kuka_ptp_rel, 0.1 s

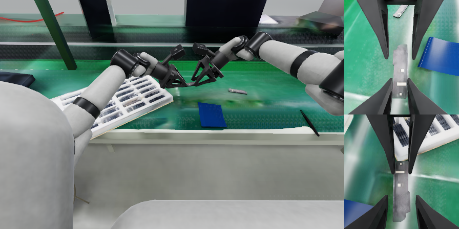R joints -60 18 -46 -50 16 -2 -81, 612 -33 81, -15 69 -71, 98 20 -1, 34. L joints -29 27 -22 -100 8 34 -64, 601 17 80, 17 -80 -58, -98 -21 0, 18. Torso joints 480. Base. Camera 64 59 457, 70 0 -72, 0 -100 1

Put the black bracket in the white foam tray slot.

R: PTP_REL {A1 -0.14, A2 0.07, A3 0.54, A4 0.30, A5 0.00, A6 -0.34, A7 -0.77}
R: GRIP(35.2)
L: PTP_REL {A1 0.13, A2 0.90, A3 0.36, A4 -0.55, A5 0.15, A6 -0.27, A7 0.00}
L: GRIP(14.0)
